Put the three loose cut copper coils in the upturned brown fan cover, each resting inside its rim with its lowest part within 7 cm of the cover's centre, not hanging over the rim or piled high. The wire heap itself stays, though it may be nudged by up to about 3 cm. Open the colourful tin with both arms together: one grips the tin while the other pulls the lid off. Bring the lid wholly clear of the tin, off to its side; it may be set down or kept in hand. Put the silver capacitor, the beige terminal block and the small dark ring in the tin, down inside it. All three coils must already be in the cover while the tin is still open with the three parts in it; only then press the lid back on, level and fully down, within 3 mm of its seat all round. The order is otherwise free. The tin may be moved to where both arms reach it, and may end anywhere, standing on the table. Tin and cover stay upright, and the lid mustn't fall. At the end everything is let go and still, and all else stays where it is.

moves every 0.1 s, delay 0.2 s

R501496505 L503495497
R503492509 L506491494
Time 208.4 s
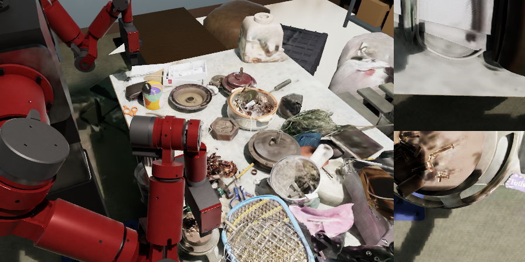C543 R500666350503600504539502408078e482648313 L427679558495600499541501409078e387655541

R506485519e518481507 L514482487
R508479526e524473511 L519474481
R512475533501499495500 L525466475
R514474544504497492500 L529461472
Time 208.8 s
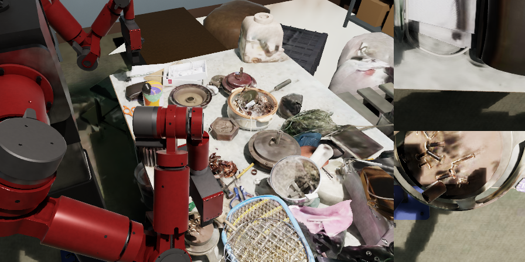C543 R501661356502600504539503408078e486644317 L431673554495600499541501409078e393652539

R515479550506495488500 L532461469500501498500
R515483551507494485500e508486522 L534463468501501496500
R515488552508493483500e503493519 L535467466502500494500
R516491552509492481500 L536470464503500493500
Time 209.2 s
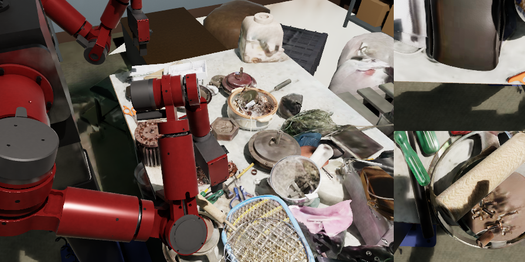C543 R507652375516598511543503410078e493636327 L443658542496600499541501409078e407641532

R512494545507493483500 L537474462503501491500
R510495537506495486500e492508517 L538476462504501490500
R507496526504496491500e490512516 L538477461504501491500
R502499518503497495500 L538477461504501491500
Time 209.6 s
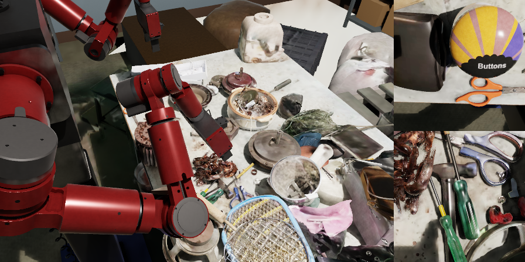C543 R514648395539589525552501415078e493635333 L459646527508600504541500409078e416631522

R501499509502498497500 L537477462504501490500e511476487
L536477462504501491500e511474490
Re492508510 L531479469504501492500
Re491510513 L527482473503501493500
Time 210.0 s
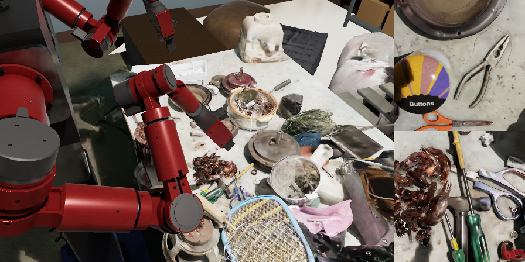C543 R515647401544585530556500417078e490638337 L475637511522597510541500409078e421622515

R497501502 L519488481502500495500
L511492488502500497500
L505496494e502492503
Re494506508 L501499498e501496506
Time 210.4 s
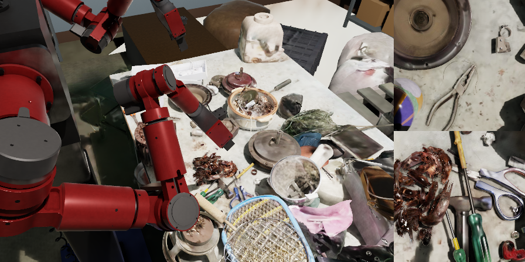C543 R515647402544585530556500417078e489640339 L485631501531594513540500408078e424615510

Re495505507 L501500502
hold
hold
hold
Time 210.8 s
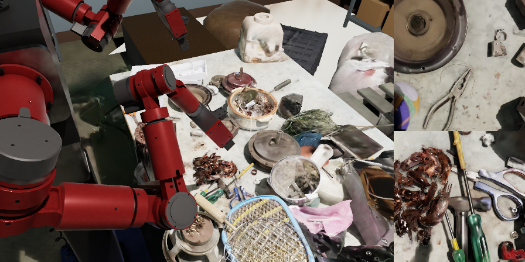C543 R515647401544585530556500417078e488641340 L486630500531594514540500408078e424613511

R501506502499502502466
R501513504498504504467
R501525507497508507482
R503535510496511510500
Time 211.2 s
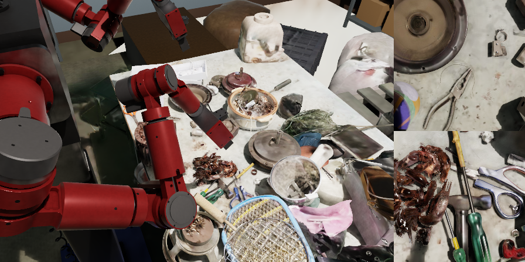C543 R515649402543586528554500416055e487641342 L486630500531594514540500408078e424613511

R503546513494514514500e486509521
R504553515493516516500e485506525
R501548515494515515500
R502541511494513512500
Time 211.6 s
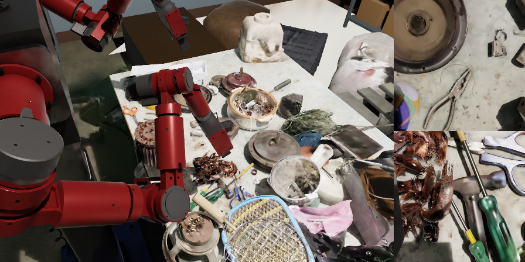C543 R517665406532594515537502407045e483643347 L486630500531594514540500408078e424613511

R502528508496508508500
R500517505498505505500
R500508503499503503500
R500502501
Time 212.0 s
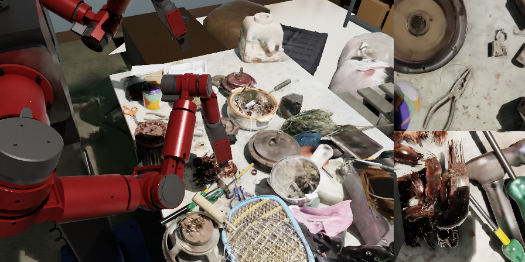C543 R518681411518598504522500402045e481643354 L486630500531594514540500408078e424613511

hold
hold
hold
R499506501502499500500
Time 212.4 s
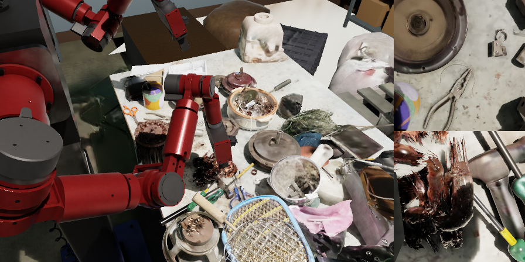C543 R518682411517599503520500402045e480643355 L486630500531594514540500408078e424613511

R498512502504498501500
R496522502505497502500
R495530503507496501500
R496534501505497501500
R497534499503499502500
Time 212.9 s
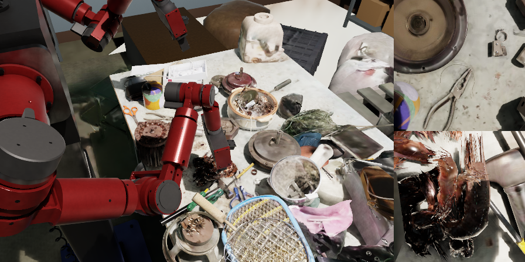C543 R517688413515598511524507403045e478647351 L486630500531594514540500408078e424613511

R498525499
R499518498
R500511499
R499506499
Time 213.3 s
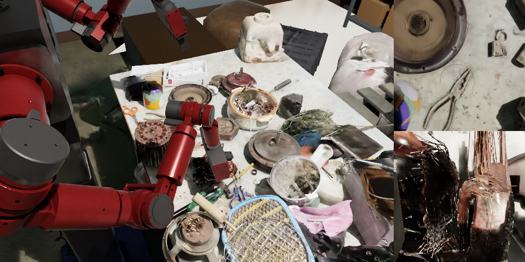C543 R516700413514598516525512404045e475652347 L486630500531594514540500408078e424613511

R500503499500500500479
R500501499500500500479
R500500499500500500489
R500500500500500500490
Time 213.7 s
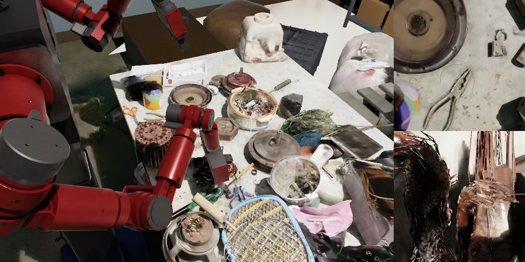C543 R516702413514598516525512404035e474653346 L486630500531594514540500408078e424613511

R500501500500500500490
hold
hold
hold
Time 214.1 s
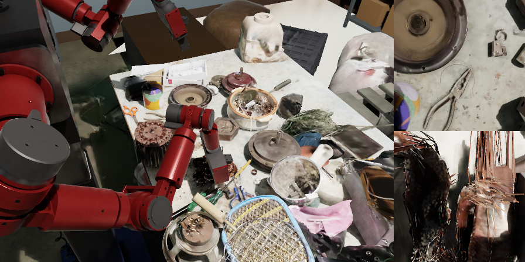C543 R516702413514598516525512404035e474653346 L486630500531594514540500408078e424613511

hold
R500496499500500500505
R499493499
R498485499
R497478498
R496469500
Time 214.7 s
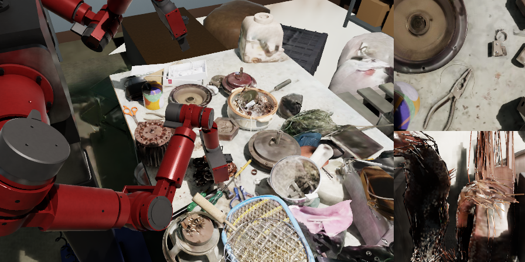C543 R516700412514598516525512404035e474652347 L486630500531594514540500408078e424613511

R494462503
R494462507
R495466508
R496475507
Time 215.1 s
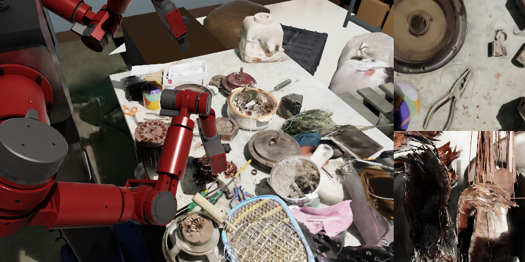C543 R513687412513598515525512404035e477650349 L486630500531594514540500408078e424613511

R497482506
R498491504
R500497502
hold
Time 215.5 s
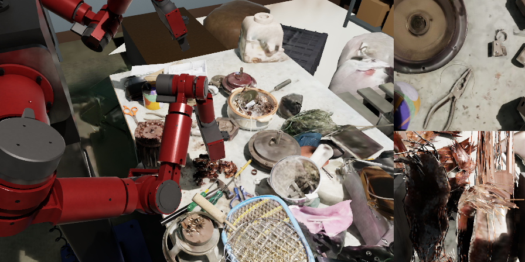C543 R512678414514598516525512404035e479646353 L486630500531594514540500408078e424613511

hold
R497500506500497499500
R494500512500495498500
R489500524501490496500
R484500535502486494500
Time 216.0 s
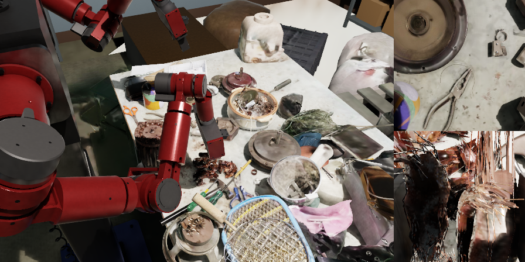C543 R511677416514598516528512405035e479645354 L486630500531594514540500408078e424613511

R479500544502482493500 Le501497508
R476499551502479492500 Le501497510
R474499553502479491500 L500499502
R474499553502479491500
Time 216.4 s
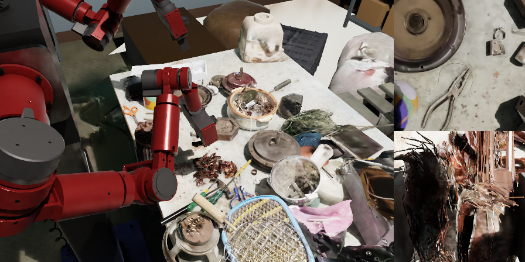C543 R504678432519596523550511414035e476644360 L486630500531594514540500408078e424613512

R473501552501478492500
R472503551501478493500
R469505550501478495500e481488528
R467507548500478496500e479485529
